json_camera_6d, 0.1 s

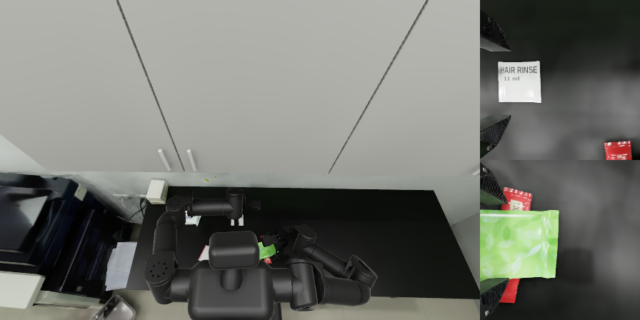R 153 488 1345, -35 61 71, -28 -80 53, 91. L -17 326 1399, 1 56 83, -2 83 -55, 82. Camera 1403, -1 -55 -83
{"right": {"position": [0.153, 0.488, 1.345], "rotation": [-0.891, 0.014, -0.454, -0.284, -0.796, 0.534], "gripper": 0.091}, "left": {"position": [-0.017, 0.326, 1.399], "rotation": [1.000, 0.012, -0.022, -0.022, 0.832, -0.555], "gripper": 0.082}}

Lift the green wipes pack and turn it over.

{"right": {"position": [0.157, 0.487, 1.345], "rotation": [-0.894, 0.021, -0.447, -0.284, -0.799, 0.530], "gripper": 0.077}, "left": {"position": [-0.017, 0.326, 1.399], "rotation": [1.000, 0.012, -0.022, -0.022, 0.832, -0.554], "gripper": 0.082}}
